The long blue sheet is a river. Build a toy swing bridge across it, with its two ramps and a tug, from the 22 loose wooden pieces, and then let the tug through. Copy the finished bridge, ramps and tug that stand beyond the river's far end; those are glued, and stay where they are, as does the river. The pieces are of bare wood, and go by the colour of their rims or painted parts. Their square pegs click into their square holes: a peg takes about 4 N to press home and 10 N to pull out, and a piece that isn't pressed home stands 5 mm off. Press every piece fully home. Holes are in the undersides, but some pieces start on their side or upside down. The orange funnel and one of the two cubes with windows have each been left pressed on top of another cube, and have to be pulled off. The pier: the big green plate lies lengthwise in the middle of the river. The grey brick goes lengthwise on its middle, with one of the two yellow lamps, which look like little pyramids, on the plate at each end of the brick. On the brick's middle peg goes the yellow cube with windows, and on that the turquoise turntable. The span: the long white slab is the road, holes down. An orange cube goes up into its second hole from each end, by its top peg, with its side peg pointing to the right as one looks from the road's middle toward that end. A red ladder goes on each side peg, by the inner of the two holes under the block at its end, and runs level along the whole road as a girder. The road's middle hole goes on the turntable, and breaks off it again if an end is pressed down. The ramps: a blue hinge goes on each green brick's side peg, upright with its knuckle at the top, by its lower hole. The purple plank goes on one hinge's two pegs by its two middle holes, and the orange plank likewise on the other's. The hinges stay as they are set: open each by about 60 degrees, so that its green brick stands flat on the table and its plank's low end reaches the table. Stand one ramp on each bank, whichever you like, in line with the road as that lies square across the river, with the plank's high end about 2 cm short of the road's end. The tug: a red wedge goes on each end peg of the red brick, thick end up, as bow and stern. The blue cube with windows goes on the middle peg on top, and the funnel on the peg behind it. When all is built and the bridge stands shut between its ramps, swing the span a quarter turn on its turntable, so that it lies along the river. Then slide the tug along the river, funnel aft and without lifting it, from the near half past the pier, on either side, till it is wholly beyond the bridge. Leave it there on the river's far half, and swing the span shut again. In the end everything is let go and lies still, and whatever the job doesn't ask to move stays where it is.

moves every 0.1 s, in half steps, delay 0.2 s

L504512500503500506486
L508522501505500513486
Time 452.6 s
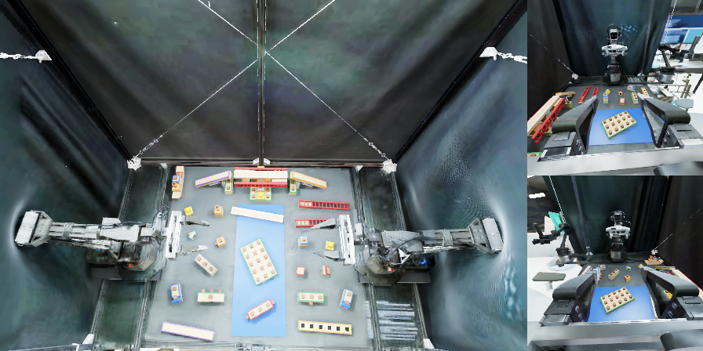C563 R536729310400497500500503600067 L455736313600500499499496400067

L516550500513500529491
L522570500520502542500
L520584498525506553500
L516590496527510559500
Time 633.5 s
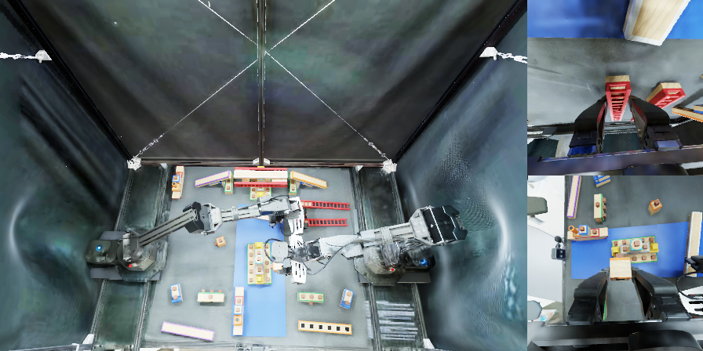C563 R510763295442581490502513599031 L546805347540592502496500600031

L506472503500500496490
L508444505503500494490
R502500498 L507428513507506493490
R502498500 L506414521513510491490
R504490500498504502490 L503426528519516490490
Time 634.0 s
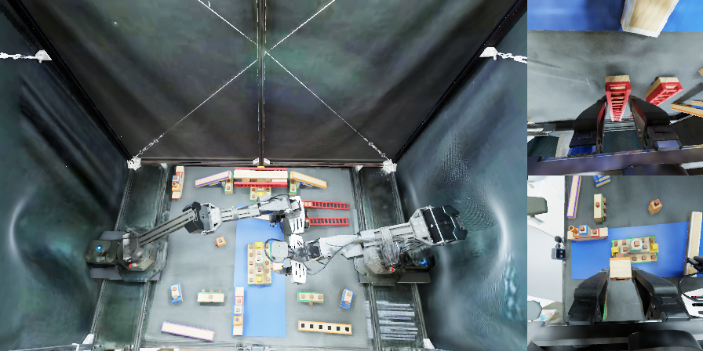C563 R510763295442581490502513599031 L547800348542591503496499600031

R506482505496508502490 L503436536525518488490
R511468509496514504490 L498446546531524487490
R515460513495518506490 L493452556537528487490
R515452515495520510490 L490446561544530486490
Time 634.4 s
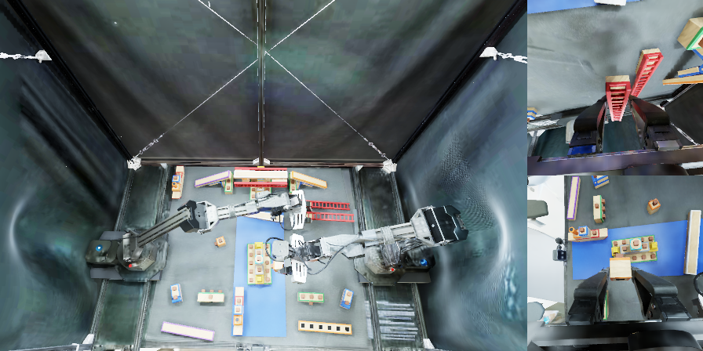C563 R512761296442581491507515599031 L549788351549587509509485598031

R517452514495522510490 L486442563547532486490
R519454514495522508490 L481440554551534489490
R521460514495522508490 L477440550551534489490
R521464514495524508490 L474434544551534489490
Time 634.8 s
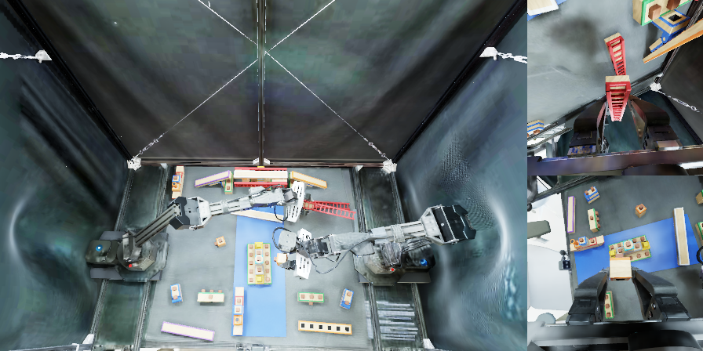C563 R514753300437578498521520596031 L548778358560578520526458587031

R519464514495526508490 L470436537551532489490
R519470516495526508490 L463434531551532489490
R518476518495528506490 L457432526553532489490
R514482521495532508490 L448432517553532487490
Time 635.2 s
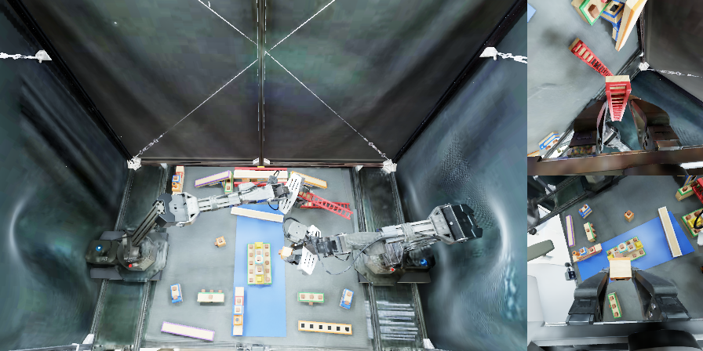C563 R517746303433574506537526589031 L544766363571565528537432563031

R512486523495534508490 L445432509554532485490
R506494523495536508490 L436440500554530485490
R504500524497538506490 L428448493554528485490
R496510526497540506490 L419460484556526483490
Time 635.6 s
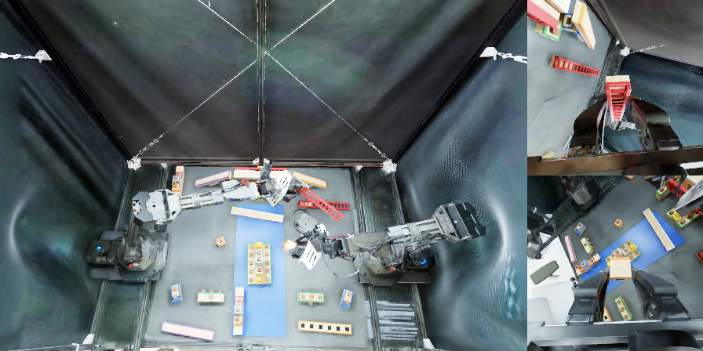C563 R519742308432571517555534576031 L535752363582547531539413530031

R488514525497542508490 L416470478558526483490
R477518526497544510490 L412492474558522483490
R472518523499544512490 L412508474554518483490
R464516523499542514490 L416528474553518487490
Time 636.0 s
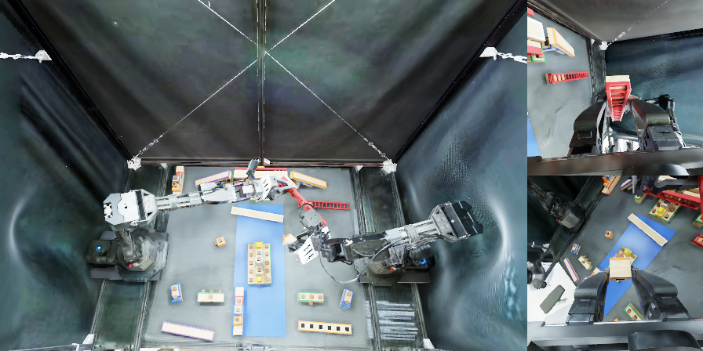C563 R518744313435568533572542555031 L522744358592526529530405491031

R460518520498542516490 L420544472557516489490
R458518522496542516490 L426556471559516492490
R458518522496540516490 L433564465559516494490
R455516526496538516490 L437572464559518496490
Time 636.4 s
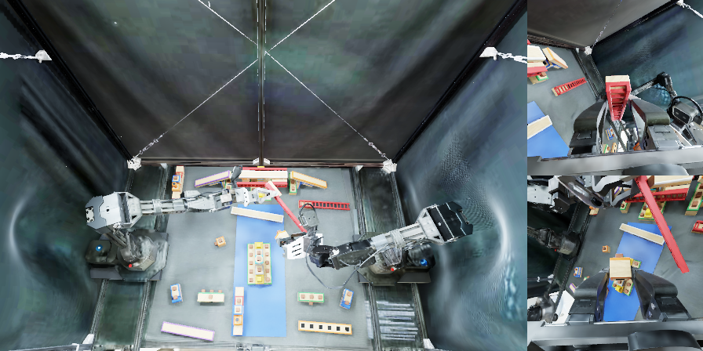C563 R512748317440565548580552530031 L508746352597507524517412456031

R457520528496538516490 L441578462559518496490
R457520532496538516490 L444590458558518498490
R460520540496540516490 L444596452557518497490
R463520547496542518490 L443592448553518495490
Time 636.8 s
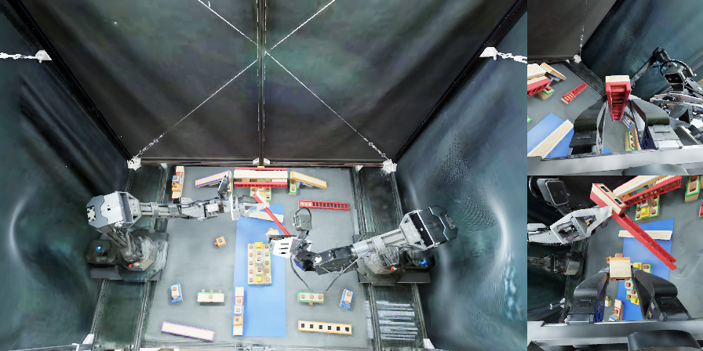C563 R503753321448562559578562504031 L498755343599492511503438421031

R465520549494542518490 L441590448549516495490
R470518543496536516490 L442578454541514494490
R476516542497532512490 L444568456533512493490
R480512536499526510490 L461548466525508494490
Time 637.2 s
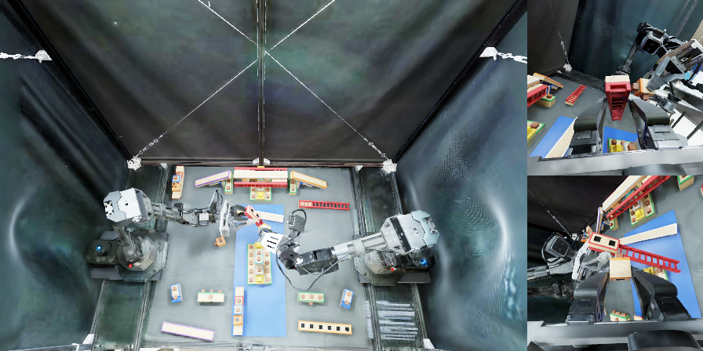C563 R498757327456560567571569484031 L491763335599484498492464407031

R485512533499524510490 L479528470520508496490
R492504523501516506490 L494520481512504501490
R497496514504506502490 L503516490504502504490
R499492510 L502520496499500506490
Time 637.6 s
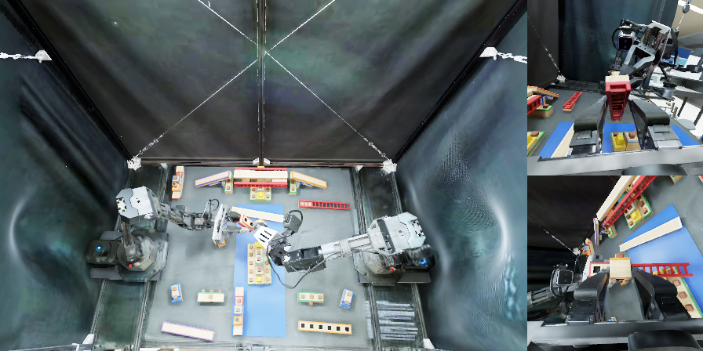C563 R495761332463560571563572472031 L487764331597478490485479403031

R501492508 L502518498
R501492506 L498516500
R501492506 L498516498
R501490506 L498518498
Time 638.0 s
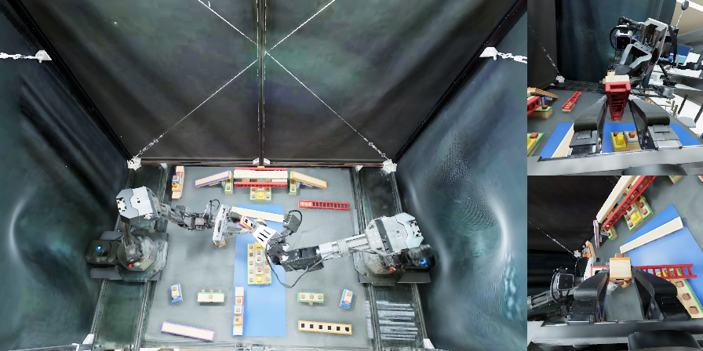C563 R495761332463560571563572472031 L488765330597479490485479403031

R500492504 L498518500
R502494504 L498518500
R502496500 L498516500
L498510500
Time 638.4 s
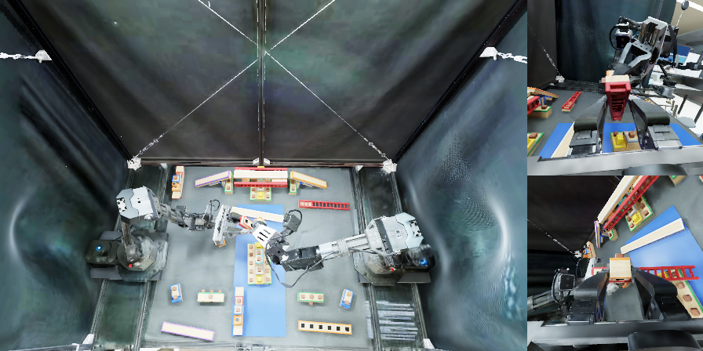C563 R495760333463559572563573473031 L488766330597479490485478403031

L496508500
L496506498
L496506498
L498504500
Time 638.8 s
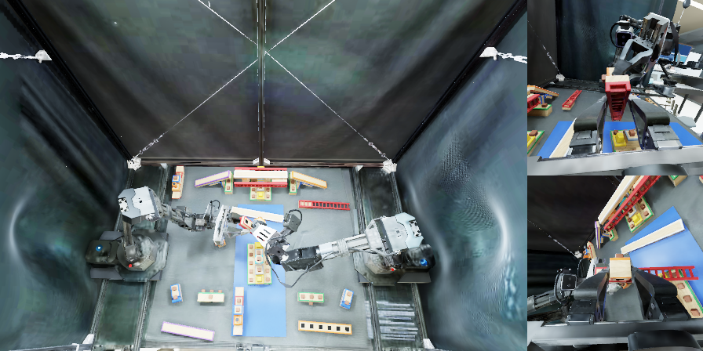C563 R495760333463558572563573473031 L488767330597480490485478403031

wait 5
L502496502
L504492502498500498490
L508488505
L510484505499500494490
L510482503501500494490
L512482505501500494490
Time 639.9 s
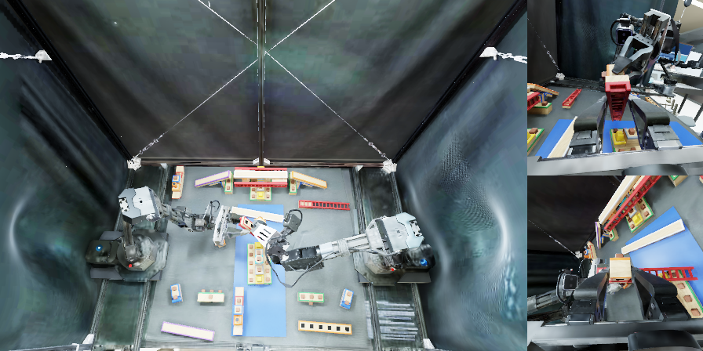C563 R495760333463558572563573473031 L488767330597480490486478404031

L512482505
L511482507501500494490
L512482505501500494490
L508484503
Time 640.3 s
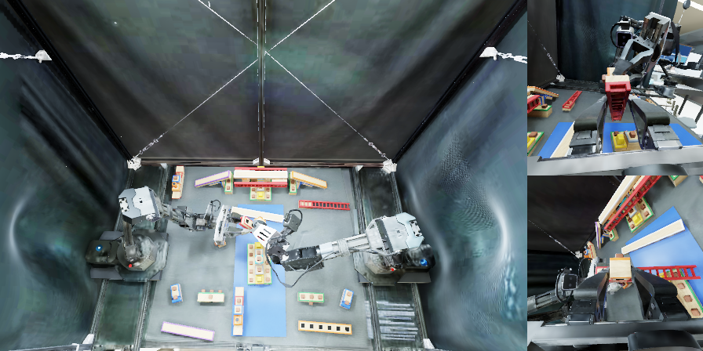C563 R495760333463558572563573473031 L489766330597479490485479403031

R498504498498500500490 L510482503
R496506496 L514476503
R495508491496498500490 L518470506498498496490
R491510489 L520460506499498494490
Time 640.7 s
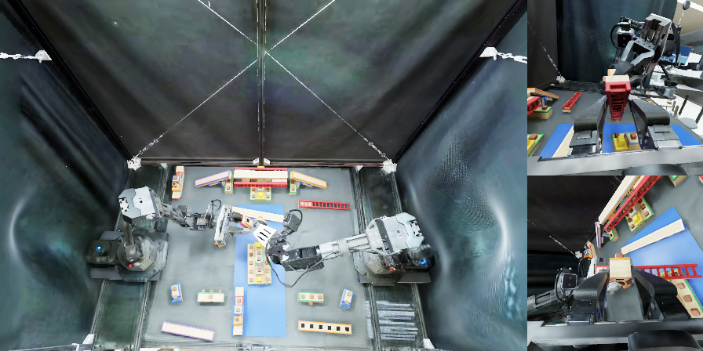C563 R495760333463559572563573473031 L489766331597479490486478403031

R489514489 L520456506499496492490
R485514485496496502490 L522450504499496490490
R485514485496494502490 L520448502499498488490
R484514482496492502490 L518450500501500486490
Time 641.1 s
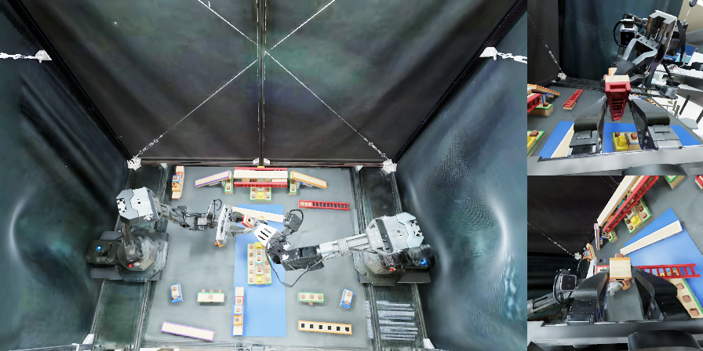C563 R496760334465559573563572471031 L490766331598482493489476404031

R487508491498494500490 L510466497503504490490
R490502495502496500490 L505480492503504494490
R494500499 L501490492502506496490
R498496504504498500490 L497498490502506498490
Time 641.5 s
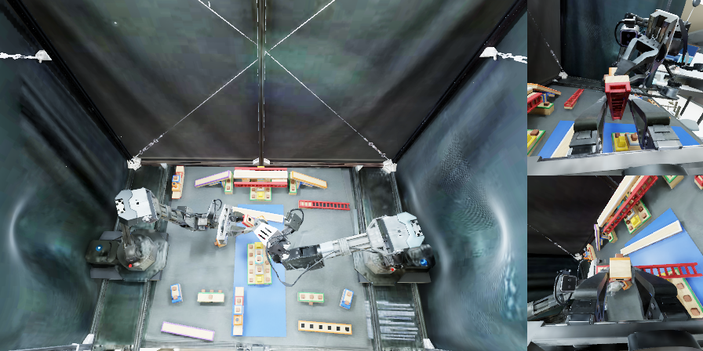C563 R496759334465559572562573471031 L491766331598482493489476404031

R498498504 L499498492
hold
hold
hold
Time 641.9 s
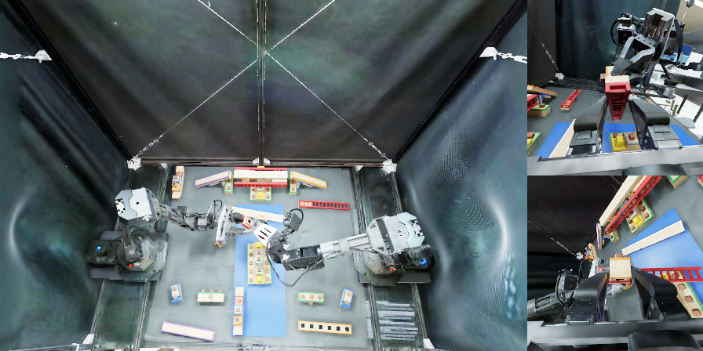C563 R495759334463558573562573473031 L490765330598481490486477404031

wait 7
L492504501
L482510500
L475512506500502500490
L473512513502500500490
L487506513
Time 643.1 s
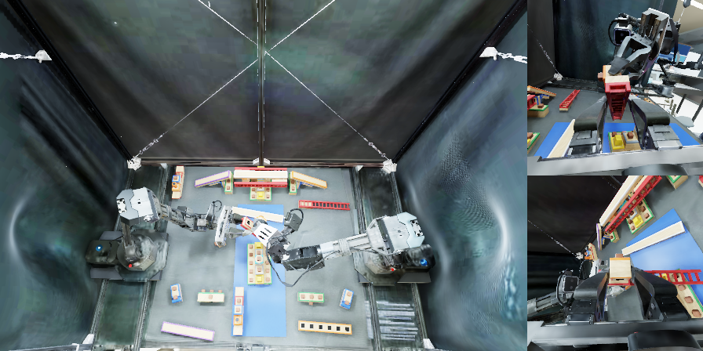C563 R495759334463558573562573473031 L489766329597480488484478404031

L499498506
L508496503
L512488501
L510482503
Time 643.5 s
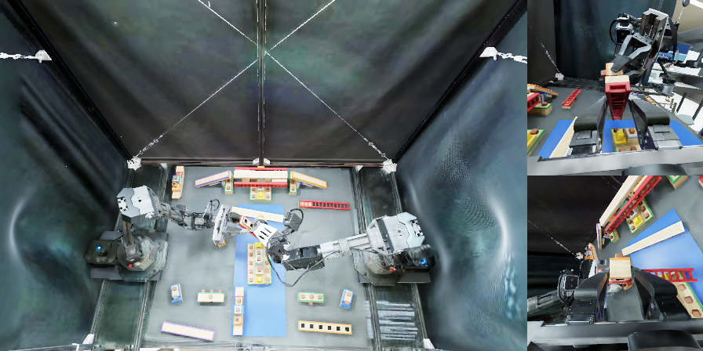C563 R495759334463558573562573473031 L487767331598482489485478404031

L506486499
L504486498
L502486498
L502488500
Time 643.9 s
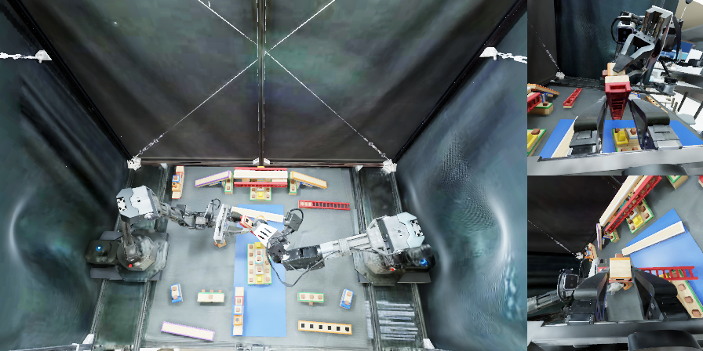C563 R495759334463558573562573473031 L488767331598482489485479403031

L502488500
L502490500
L500494500
hold
hold
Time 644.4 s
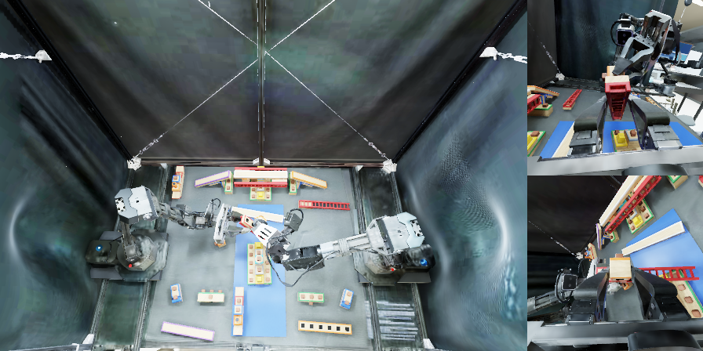C563 R495759334463558573562573473031 L488765331598481489485478404031

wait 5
L502498500
L504500498498502500490
L506498501
L506496501500502498490
L506494501
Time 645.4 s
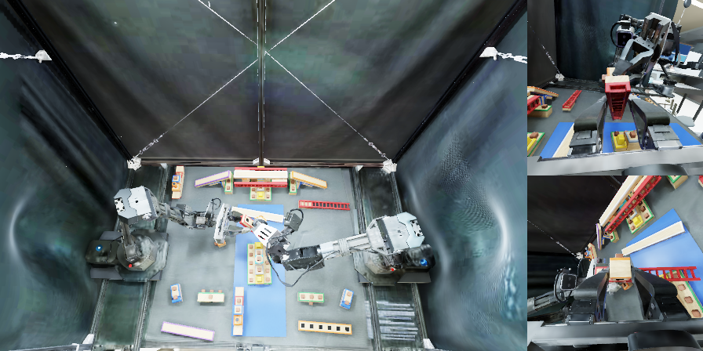C563 R495759334463558573563573473031 L489765331597481489484478404031

L506494503502500496490
L506492505
L508490503
L508490503
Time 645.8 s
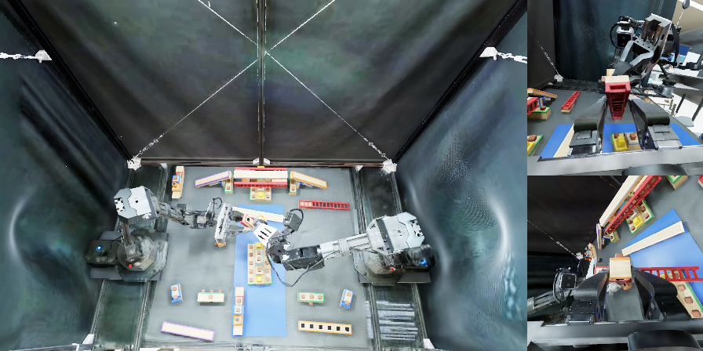C563 R495759334464557573562573473031 L490764331597480488484478404031

L506492503
R498504498 L506490503500498496490
R496506496498500498490 L508484503
R495508491496498500490 L512478505
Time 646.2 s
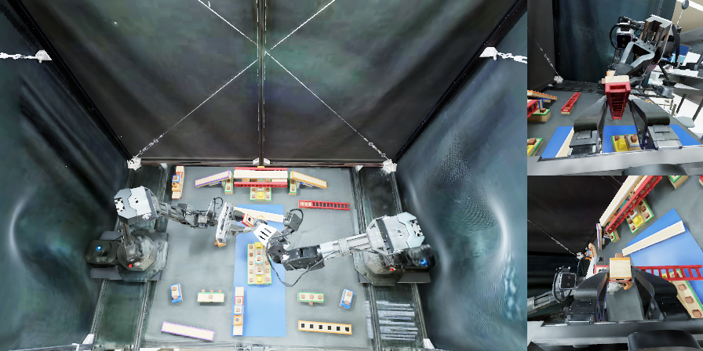C563 R495759334463558573562574473031 L491764331597479488484479404031

R493510489 L516472505499496494490
R491510489 L517464508499496492490
R489512485496496500490 L516462505499496490490
R489510485496494500490 L514462505501496490490
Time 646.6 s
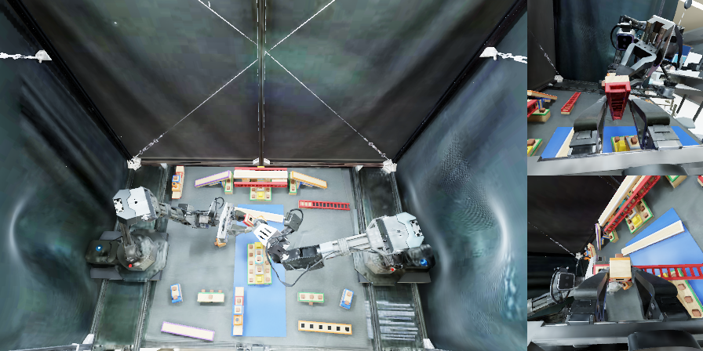C563 R496759334464558573562573472031 L492763331598481489485477404031

R488510483496494500490 L512464503503498490490
R491502489500496500490 L504478498503500492490
R496496496502498500490 L498492496504502496490
R498490500 L495500493504504498490
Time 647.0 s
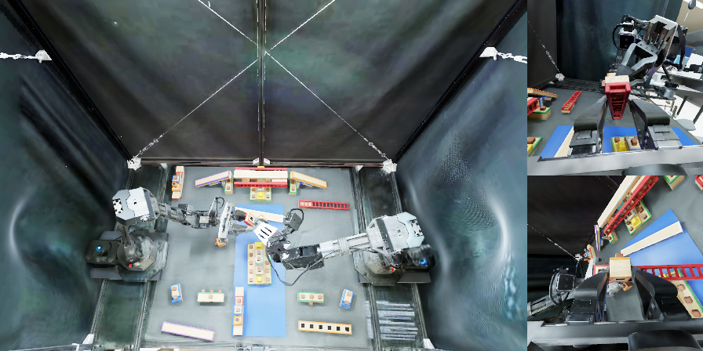C563 R496759334465559573562573471031 L492763332598481490486476404031

R502490504504498500490 L491510493504504500490
R500492504 L491510493
R502492502 L493510493
R502494502 L494512495
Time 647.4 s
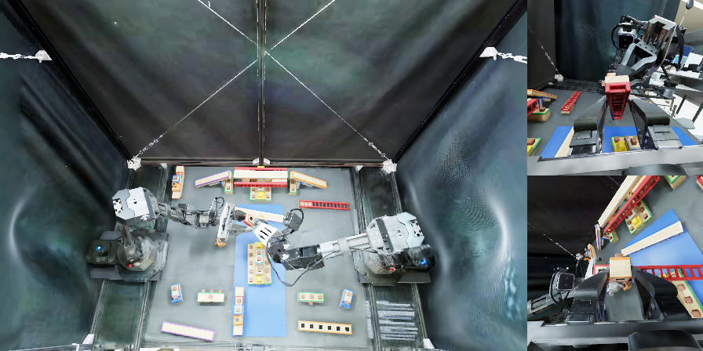C563 R495759334464558573562573473031 L492763331597481489485477404031

R502494502 L495510493
R502494502 L495512493
R502494502 L495512493
R502494502 L496512496
R504494504 L496510496
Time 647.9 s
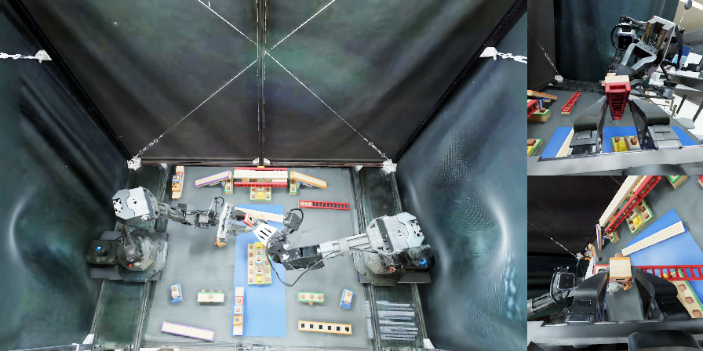C563 R495759334464558573562573473031 L492763331597480489484478404031

R502494504 L498510496
R502494504 L498510498
R504494504 L498508498
R504494504 L498508498
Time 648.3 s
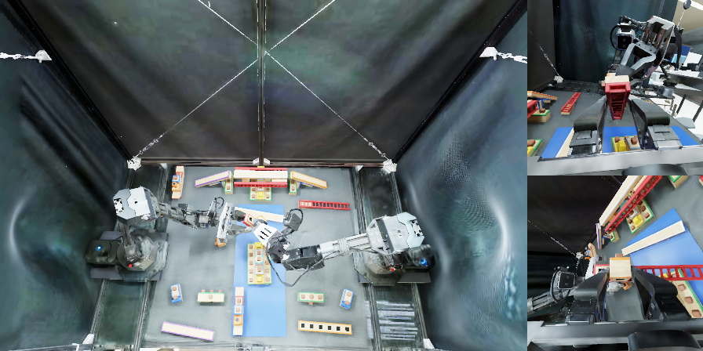C563 R495759334463558573563573474031 L492763331597480488484478404031

R504494504 L498508498
R504494504 L498508498
R504494504 L498506498
R502494504 L498506498
R504494504 L498508498
R504494504 L498506498
R504494504 L498508498
R504494504 L498506498
R504494504 L498506498
R504494504 L498508498
R504494504 L498508500
R504494504 L498508498
R504494504502502500516 L498508498
R504494504502502500516 L498510498
R504496504500502500514 L498508498
L502500504
R496504498 L504494504
R496502500 L502496504
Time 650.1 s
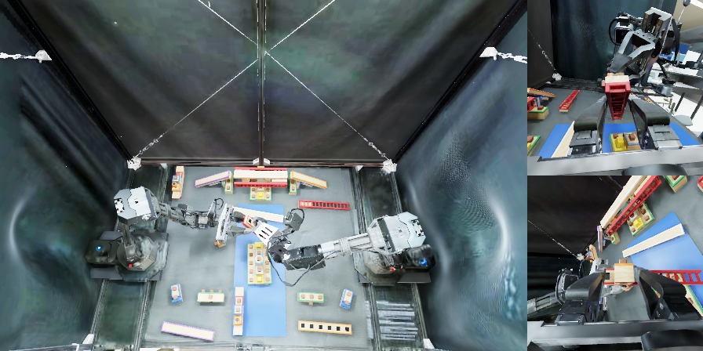C563 R496758335464557574562574473045 L491765330598482487483478404031

R496502498 L502494504
R496502498 L502494504
R496502496 L502496502
R496500498 L502494502
L502496502
R501484486 L494492501508502499490
R504472474500500504500 L488490501514502497490
R513458453494494497500 L466486501534506497490
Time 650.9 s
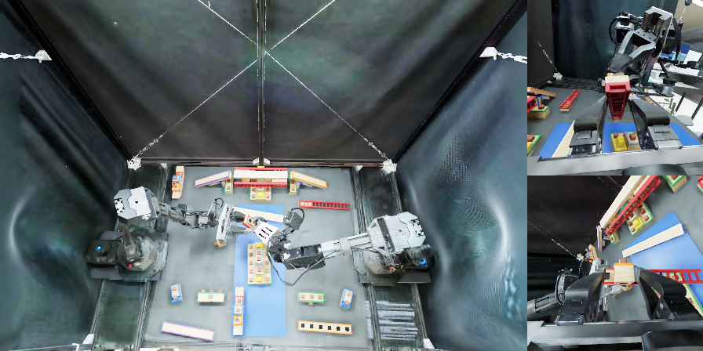C563 R496758335464558573563573473046 L491765330598482487484478404031

R518452433489488489500 L446482501549508497490
R506464438480474478500 L427486503561508496490
R493482451475462471500 L420492496565510496490
R475488465472452473500 L417500488567512496490
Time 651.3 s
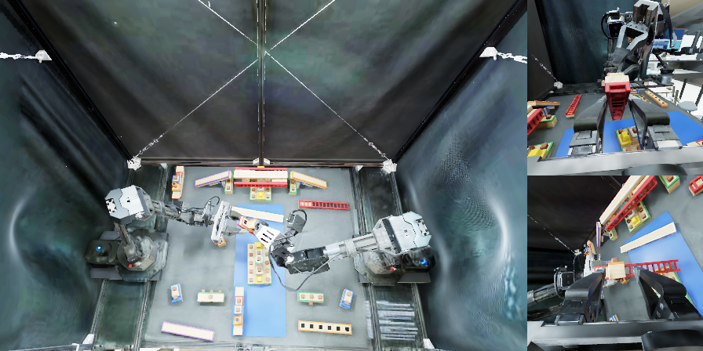C563 R498752326464564568571566475046 L484762330596484478478504402031

R464490474470448479500 L413506484566514498490
R454488476473444489500 L418514478562514498490
R448488475474442500500 L422520478558512500490
R438488478481442510500 L436522480548512501490
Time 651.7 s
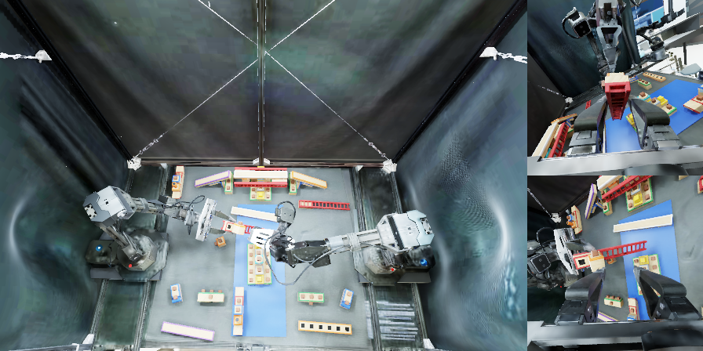C563 R492752321456581540587549497046 L469761327593495464471548417031

R431488485484442519500 L445522483538510502490
R428490497489448527500 L461518486526506500490
R429494509493456531500 L473516491516504502490
R432504518497472530500 L484512496506502503490
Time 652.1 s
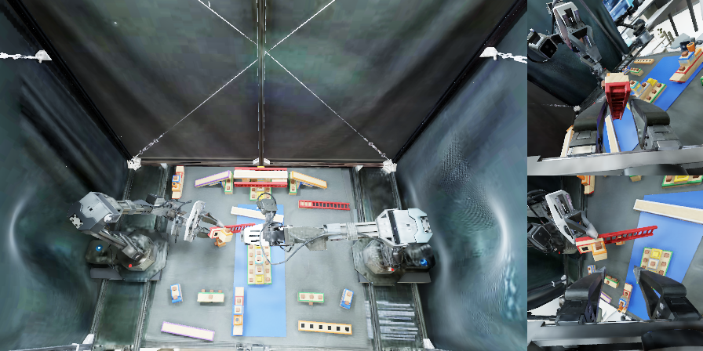C563 R482750319441579517580556523046 L461763325591502459467565431031

R438520518498484522500 L490510501
R457526510497494512500 L494506503
R470524503497498506500 L496504502
R482508500 L496506502
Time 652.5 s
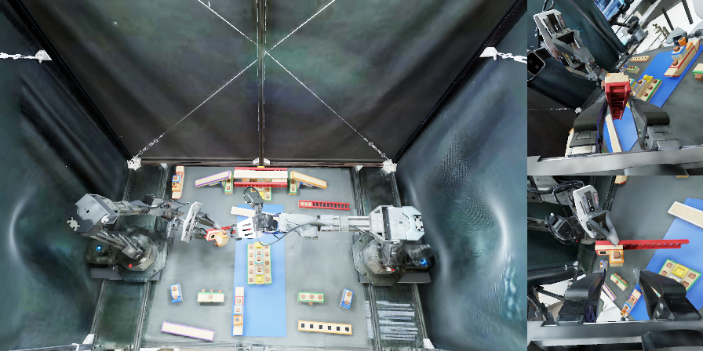C563 R472753322429570508568565533046 L460764324590504457466567435031

R488498499 L496506502
R492494499 L496506502
R494492499 L498504500
R494492499
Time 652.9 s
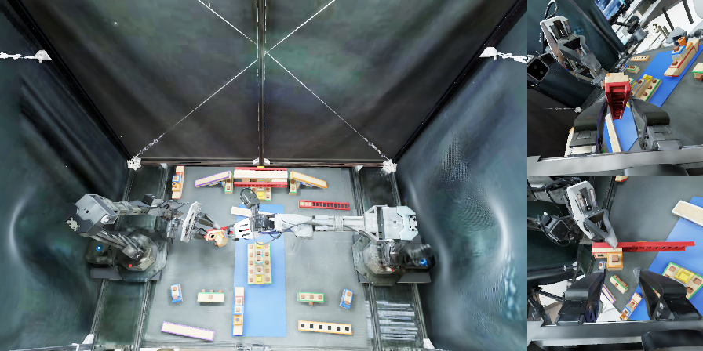C563 R470755322429570508568565534046 L459764324591504458466567434031

R494492497
R494492499
R498496500
hold
